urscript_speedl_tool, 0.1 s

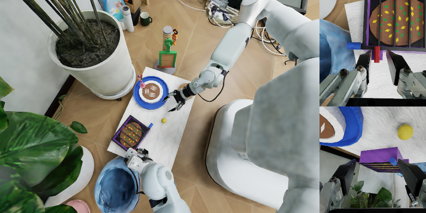R 35 745 223, -69 67 -28, 46 11 -88, 65. L -129 722 -27, -42 87 27, 55 1 83, 23. Camera 1068, 0 96 29, 100 0 0

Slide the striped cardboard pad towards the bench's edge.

speedl(in_tool([0.126, -0.067, -0.074, 0.27, 0.31, 0.51]), a=5) # right
rq_move(86) # right
speedl(in_tool([0.000, 0.000, 0.000, 0.00, 0.00, 0.00]), a=5) # left
rq_move(195) # left
